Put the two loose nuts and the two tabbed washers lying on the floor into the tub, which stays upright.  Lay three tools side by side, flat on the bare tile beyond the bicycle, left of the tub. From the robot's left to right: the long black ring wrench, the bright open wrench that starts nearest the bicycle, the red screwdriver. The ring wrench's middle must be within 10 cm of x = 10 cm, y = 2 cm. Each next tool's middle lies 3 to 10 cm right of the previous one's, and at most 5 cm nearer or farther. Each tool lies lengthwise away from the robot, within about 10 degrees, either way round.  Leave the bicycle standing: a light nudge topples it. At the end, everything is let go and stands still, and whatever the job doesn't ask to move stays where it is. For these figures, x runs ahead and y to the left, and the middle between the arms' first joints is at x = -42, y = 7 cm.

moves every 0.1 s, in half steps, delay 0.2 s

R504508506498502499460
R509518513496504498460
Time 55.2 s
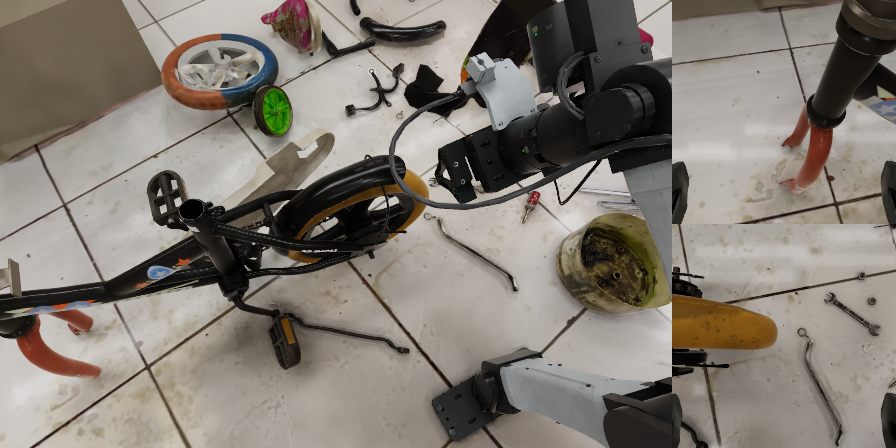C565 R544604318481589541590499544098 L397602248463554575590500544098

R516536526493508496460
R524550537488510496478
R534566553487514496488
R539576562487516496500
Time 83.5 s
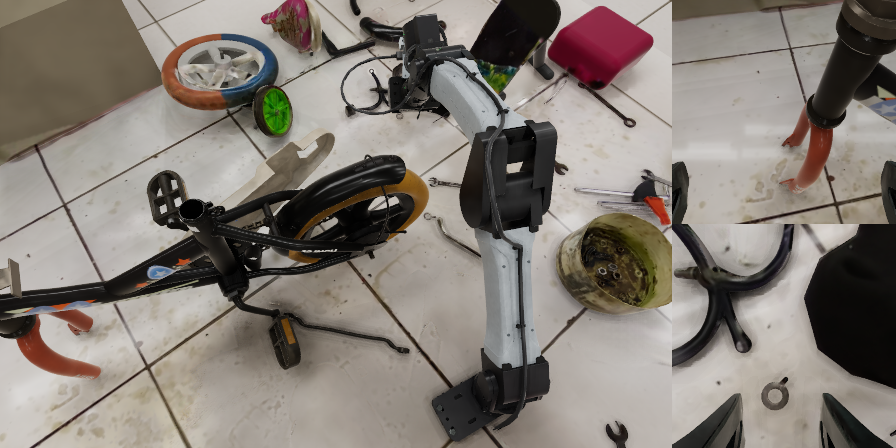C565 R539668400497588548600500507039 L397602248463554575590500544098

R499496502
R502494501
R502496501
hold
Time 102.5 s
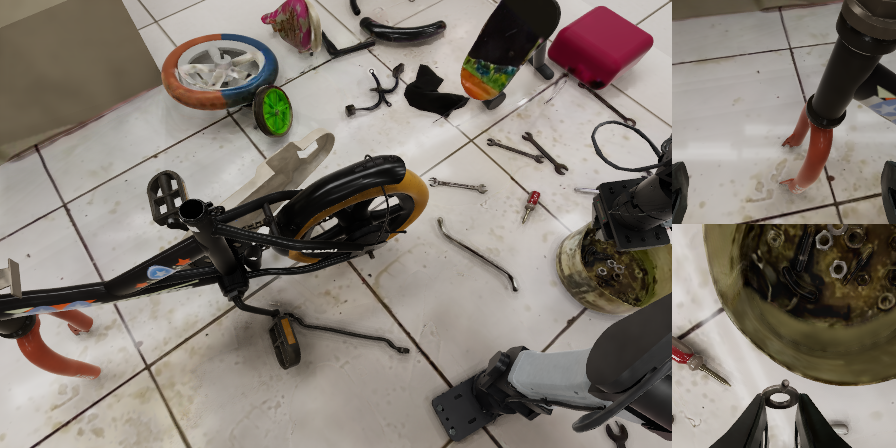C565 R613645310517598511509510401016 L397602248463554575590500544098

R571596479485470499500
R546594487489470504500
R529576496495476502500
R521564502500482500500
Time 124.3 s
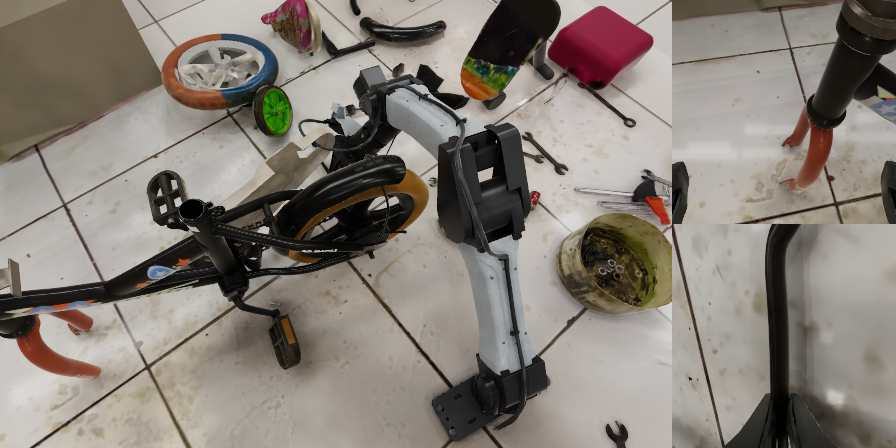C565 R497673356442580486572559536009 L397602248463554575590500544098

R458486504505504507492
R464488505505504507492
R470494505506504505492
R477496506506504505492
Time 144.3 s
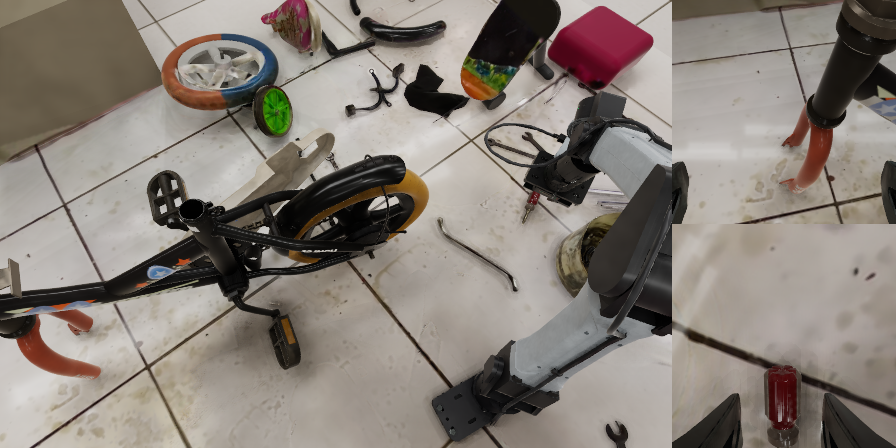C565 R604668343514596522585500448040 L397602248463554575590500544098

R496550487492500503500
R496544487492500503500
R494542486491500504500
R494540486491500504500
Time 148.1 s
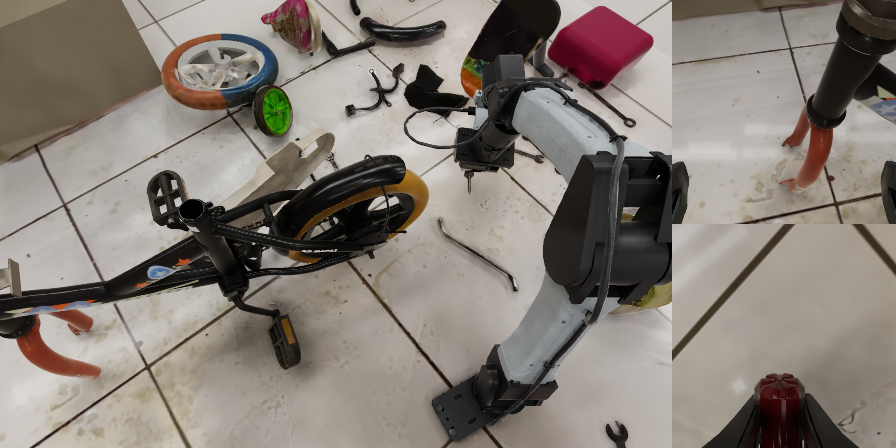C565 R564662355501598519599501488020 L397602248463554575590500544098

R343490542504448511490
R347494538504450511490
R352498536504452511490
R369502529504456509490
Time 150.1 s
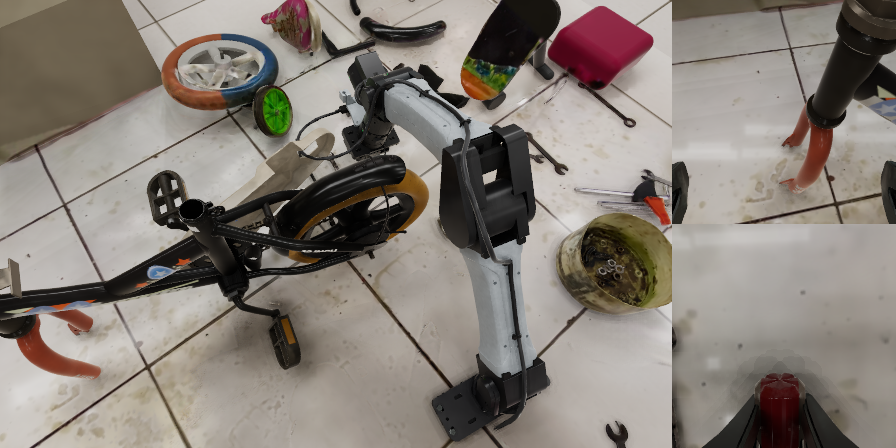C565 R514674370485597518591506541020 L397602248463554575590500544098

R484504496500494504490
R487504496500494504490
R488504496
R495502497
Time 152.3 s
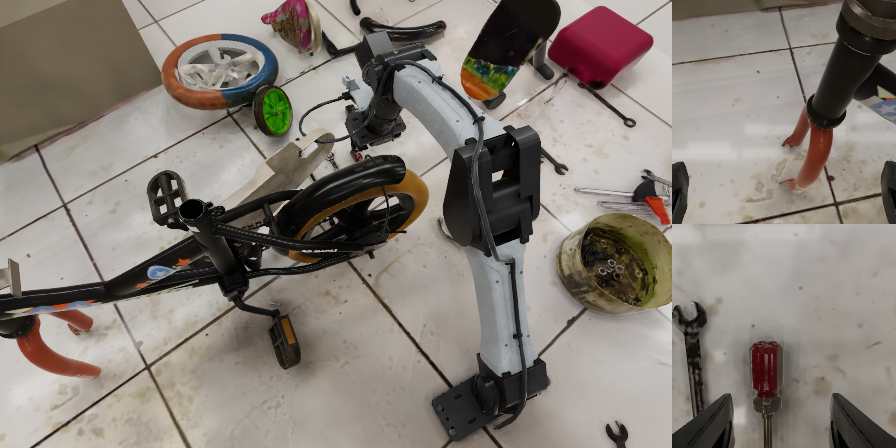C565 R517663370483597514589509544054 L397602248463554575590500544098

R542416470500500482500
R538426474501500485500
R528440480503500490500
R522450487504500496500
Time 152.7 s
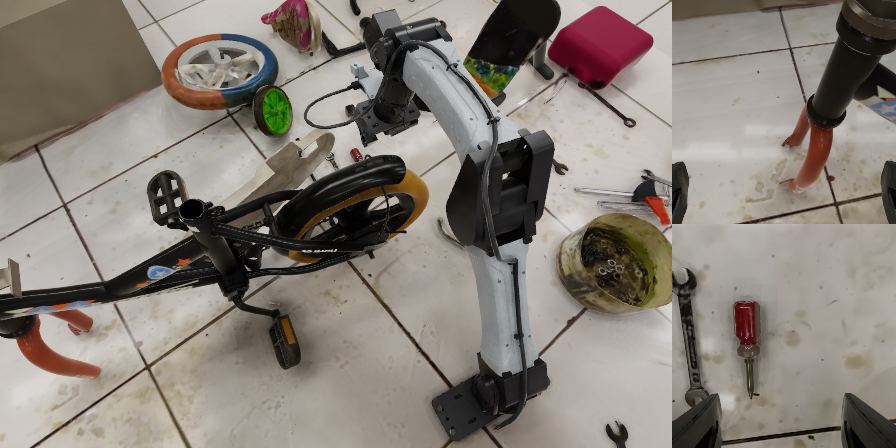C565 R522654367491599512589502545059 L397602248463554575590500544098

R515454492505500498500
R513454497507502499500
R513454497509502500500
R512454499509502500500
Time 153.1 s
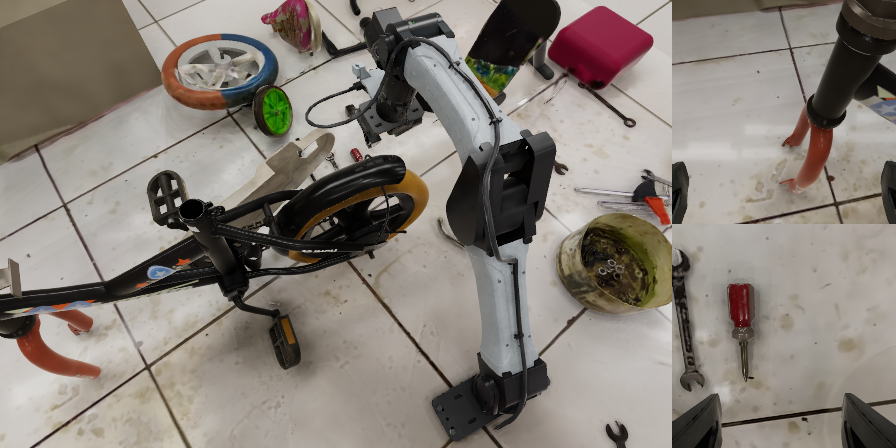C565 R523653365493599510589501545059 L397602248463554575590500544098

R509458500509502500500
R507470499
R504488502
hold
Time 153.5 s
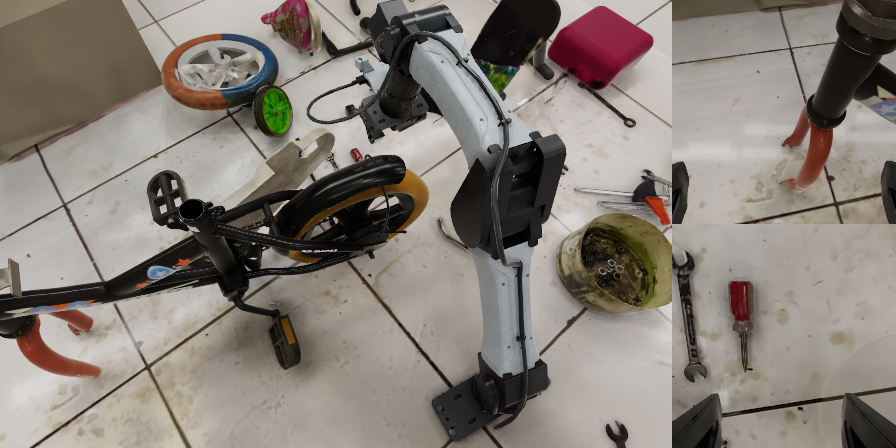C565 R524648365493599513589500545059 L397602248463554575590500544098

R499506502
R499506502
R499506502
R499506502
R499508502
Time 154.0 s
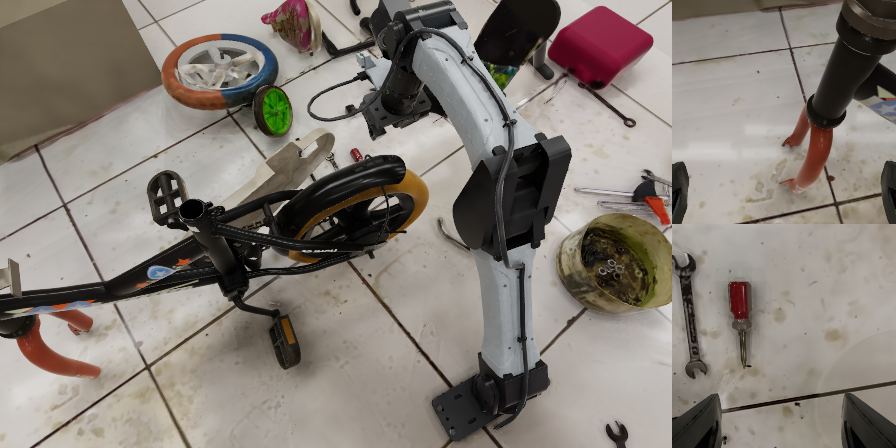C565 R525646365493599514589499545059 L397602248463554575590500544098

R500508500
R500508500
R500508500
R500508500
R501508498
R500508500
R500508500
R501508498
R501508498
R501506498
R501506498
R499506497
R498506499
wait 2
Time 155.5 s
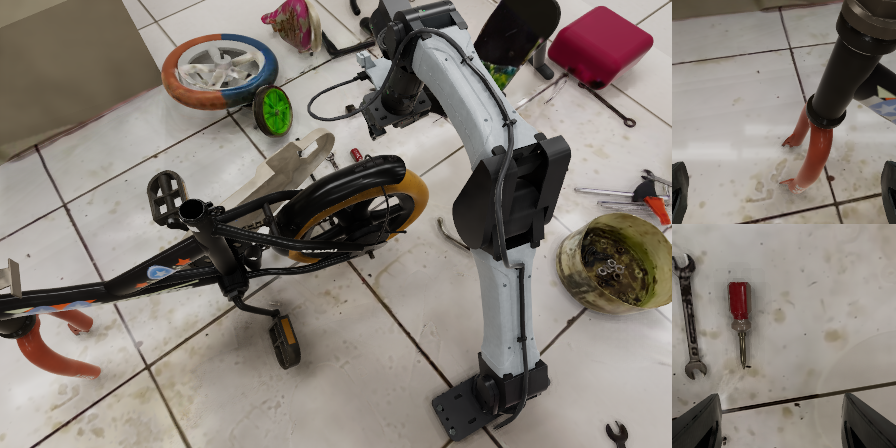C565 R525646365494599514590499545060 L397602248463554575590500544098

hold
hold
hold
hold
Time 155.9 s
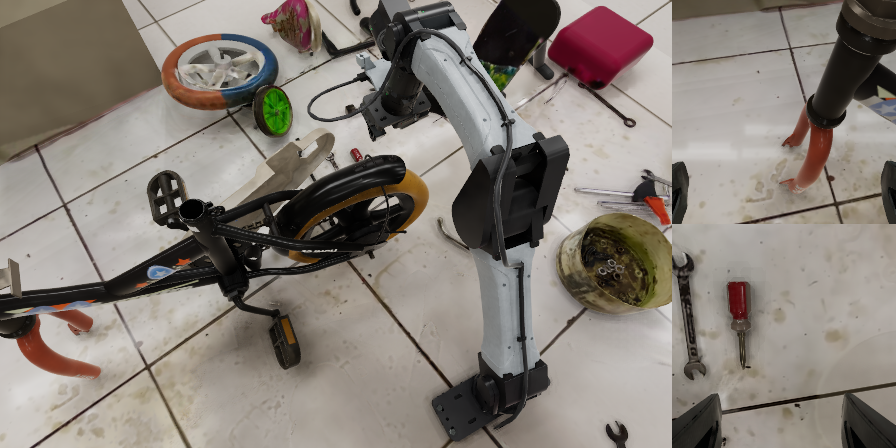C565 R525647365494599514590500545060 L397602248463554575590500544098

hold
hold
hold
hold
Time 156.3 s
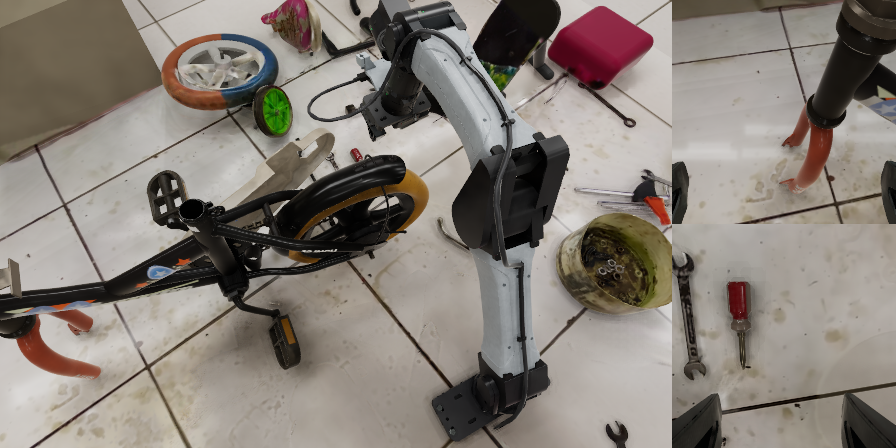C565 R525647365494599514590500545060 L397602248463554575590500544098

done
